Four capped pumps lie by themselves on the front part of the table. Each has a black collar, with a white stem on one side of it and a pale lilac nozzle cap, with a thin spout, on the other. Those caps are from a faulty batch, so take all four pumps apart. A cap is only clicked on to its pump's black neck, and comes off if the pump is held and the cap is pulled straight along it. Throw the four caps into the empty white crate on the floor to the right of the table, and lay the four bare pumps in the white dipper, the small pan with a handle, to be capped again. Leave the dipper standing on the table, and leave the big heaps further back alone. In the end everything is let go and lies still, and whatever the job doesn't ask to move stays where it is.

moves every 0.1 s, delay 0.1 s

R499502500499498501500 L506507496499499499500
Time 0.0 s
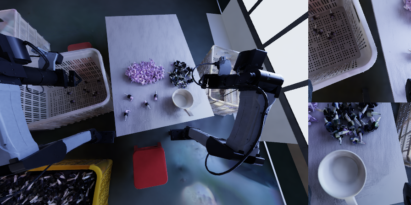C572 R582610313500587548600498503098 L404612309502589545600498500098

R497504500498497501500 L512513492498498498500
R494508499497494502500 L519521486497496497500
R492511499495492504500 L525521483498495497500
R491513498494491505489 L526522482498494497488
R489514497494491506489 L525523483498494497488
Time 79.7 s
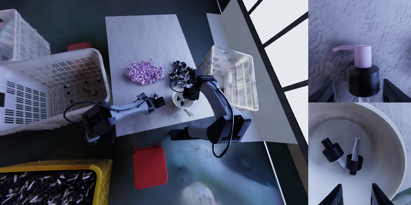C572 R574662306507600498596493472031 L500683297495594533582484556050

R491492503494489529500 L501500506502498498500
R490491504496489530500 L500500505
R489491506499490530500 L499499505
R489490508502490530500 L500498505
R489490509505491530500 L500498505
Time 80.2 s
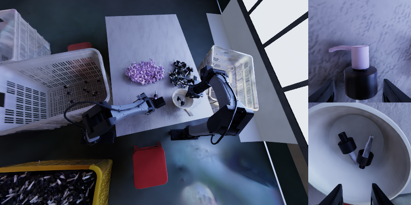C572 R574659309478597492596520479031 L500683297496594534581483556050

R490489510507491530500 L499499504
R490489512510492530500 L499499503500499500460
R490489513512492529500 L499499502500499500460
R490489512512494526500 L500499501500500500469
R490488512512495524500 L500499500500500500472
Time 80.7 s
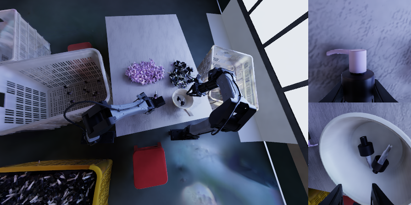C572 R574657312451587497587548489031 L500683298496594535581482557029

R491490509509496518500 L501490500500500500472
R492492507506497513500 L501482500500501500472
R493494505503498510500 L508471501500504498490
R494495504502499508500 L517461503501507496490
R495496503501500507500 L528457504501512493490
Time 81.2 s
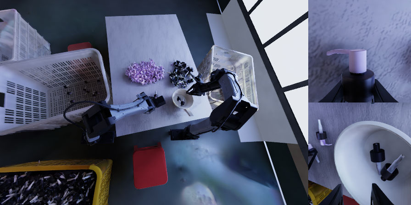C572 R573655314441581502580559497031 L500681298495594534581483556029

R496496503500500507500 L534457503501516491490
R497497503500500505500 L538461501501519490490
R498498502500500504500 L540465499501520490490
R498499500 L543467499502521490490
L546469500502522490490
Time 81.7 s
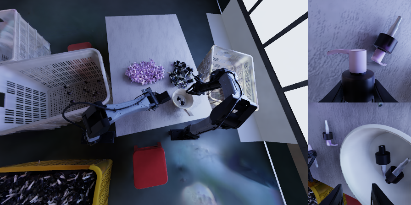C572 R572654315436577502577564498031 L511670302509592537586474544029

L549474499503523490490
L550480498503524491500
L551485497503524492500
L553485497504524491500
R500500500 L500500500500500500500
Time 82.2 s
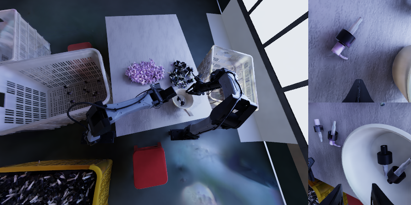C572 R571654315435576502576565497031 L525661306525589538591465523000

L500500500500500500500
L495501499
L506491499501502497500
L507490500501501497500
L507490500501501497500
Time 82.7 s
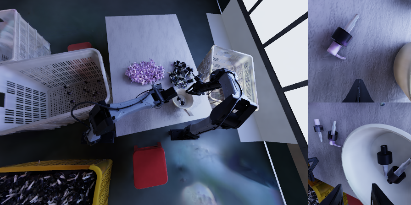C572 R571654315435576502576565497031 L525664305523590537592467522000

R498498501 L500493504502503499500
R496496503501500501500 L493496508502505502500
R493493505 L482501514502507506500
R490491506502500501500 L473506518501509510500
R487489506502500502500 L466510518500510513526
R485488506503500502500 L466510515500511513526
R489489505503500502500 L476507508500510510517
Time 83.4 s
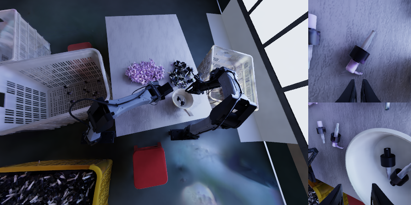C572 R570652316435576503576565498031 L517667312517592536596476517016

R490488505503501502500 L479505505499510508526
R491488505504501501500 L483502505499509507526
R491488505504500501500 L482503506499508507514
R491488504504500501500 L483502506499507506500
R493488504504500501500 L489502502499506504500
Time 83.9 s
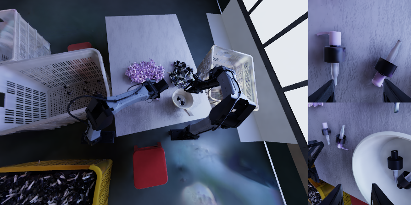C572 R567651318434575503575566497031 L509670316509594533599486510051

R493489503504500501500 L490502501499505504500
R494489503504500500500 L492502500499505503500
R493489503504500500500 L491502501499505503500
R493489503504500500500 L490503502499505504500
R493488503504500500500 L490502502499504503500
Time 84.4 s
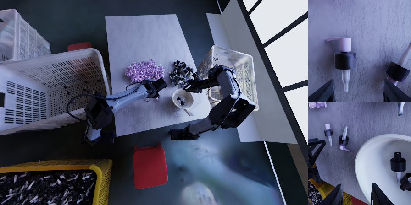C572 R566650318433574503574567497031 L506671317507595532599491507051

R494488503505499500500 L491502501499504503500
R495489503505499500500 L493502500499504502500
R495490502505500500500 L496501499499503502500
R495491501504500500500 L498500498499503501500
R495491501504500500500 L499500498
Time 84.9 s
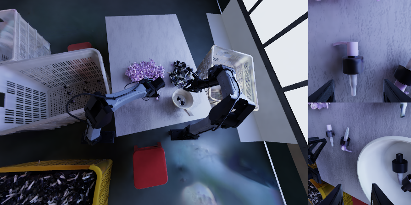C572 R566650319433574504574567498031 L503672318505595531600493505051

R496491501504499500500
R497493501504499500500
R498496501
hold
hold
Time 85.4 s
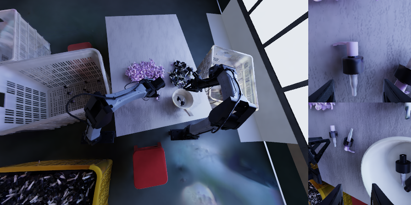C572 R565647319433574506574567500031 L503672318505595531600493503051

hold
hold
L500498499
L500498499
L500498499
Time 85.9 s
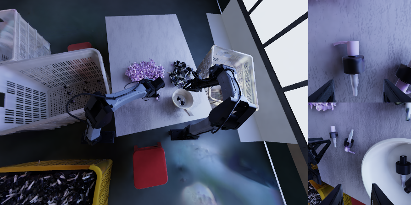C572 R564647319433574506574567501031 L503672318505595530600494503051

L501497500
L501496500
L501496501
L501496501
L500501502
L498506502500498500500
L497513504
R500500500 L496519505499497501500
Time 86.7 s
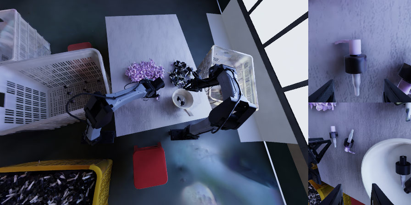C572 R564647319433574506574567501031 L502673318504595530600494503051

R499500500 L498522506499497501500
L500524506499497502500
R499499500 L501529506499498502500
R499499500501499500500 L501534505499498503500
R499499501 L500533505499498503500
